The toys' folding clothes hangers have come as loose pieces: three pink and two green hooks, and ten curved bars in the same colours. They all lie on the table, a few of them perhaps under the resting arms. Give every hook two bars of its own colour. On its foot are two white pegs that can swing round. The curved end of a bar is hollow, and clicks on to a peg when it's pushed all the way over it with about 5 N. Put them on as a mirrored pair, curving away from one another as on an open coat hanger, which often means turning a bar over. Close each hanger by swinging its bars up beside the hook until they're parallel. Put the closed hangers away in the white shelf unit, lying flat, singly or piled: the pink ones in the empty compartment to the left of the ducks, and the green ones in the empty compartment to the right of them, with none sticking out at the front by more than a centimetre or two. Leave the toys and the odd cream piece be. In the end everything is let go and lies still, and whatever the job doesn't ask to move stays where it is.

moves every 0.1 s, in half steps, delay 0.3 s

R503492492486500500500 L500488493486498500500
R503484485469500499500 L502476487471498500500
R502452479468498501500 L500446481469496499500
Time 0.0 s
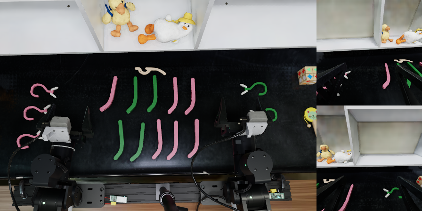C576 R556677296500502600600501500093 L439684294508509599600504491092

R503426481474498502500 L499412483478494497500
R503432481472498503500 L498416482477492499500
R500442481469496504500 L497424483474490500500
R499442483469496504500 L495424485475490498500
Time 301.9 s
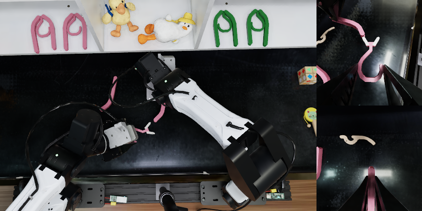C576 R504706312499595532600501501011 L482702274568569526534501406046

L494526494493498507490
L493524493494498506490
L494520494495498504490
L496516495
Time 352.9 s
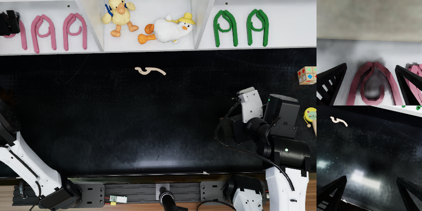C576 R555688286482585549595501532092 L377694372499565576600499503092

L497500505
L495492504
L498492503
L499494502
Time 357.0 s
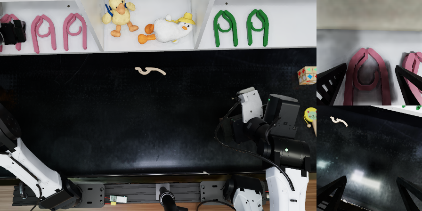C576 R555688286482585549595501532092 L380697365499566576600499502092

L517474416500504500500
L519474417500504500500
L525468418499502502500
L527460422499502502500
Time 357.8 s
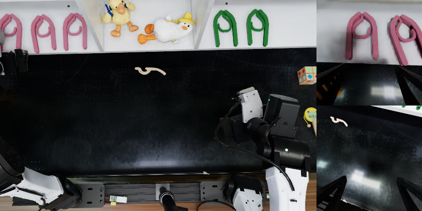C576 R555688286482585549595501532092 L386696339500573569600498502092

L510434471502498504500
L503436481506498506500
L497440491509500508500
L495444497512500508500
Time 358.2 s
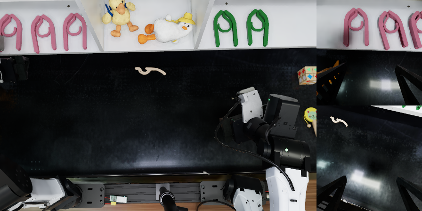C576 R555688286482585549595501532092 L391689329502577564600496501092

L494450501512500508500
L494452501513500506500
L494452501511500505500
L494452501511500505500
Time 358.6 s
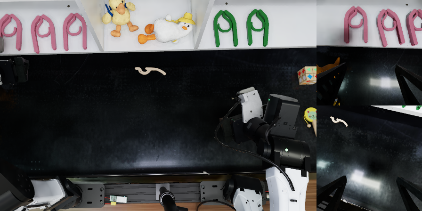C576 R555688286482585549595501532092 L392687327502578563600497501092

L494458501511500505500
L497474501506500502500
L499492502
hold
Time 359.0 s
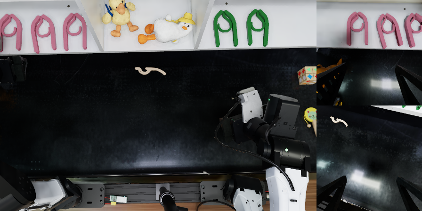C576 R555688286482585549595501532092 L392683328500576565600499501092

L500504500
L500506500
L500506500
L502506501
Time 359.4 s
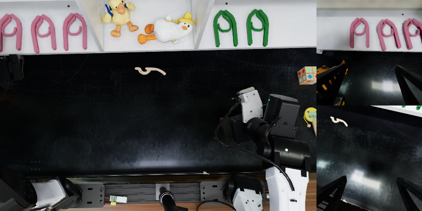C576 R555688286482585549595501532092 L391680328499574567600500501092

L502504501
L500506500
L500504500
L500504500
L500504500
L500504500
L500504500
L500504500
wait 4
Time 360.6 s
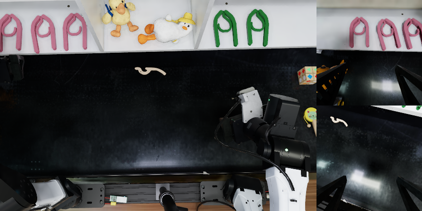C576 R555688286482585549595501532092 L391681328500574567600499501092

hold
hold
hold
hold
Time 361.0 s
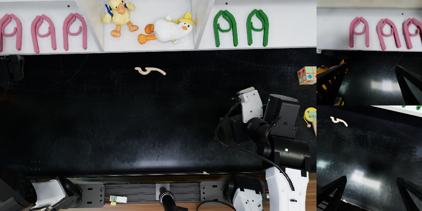C576 R555688286482585549595501532092 L391681328500574567600499501092

done
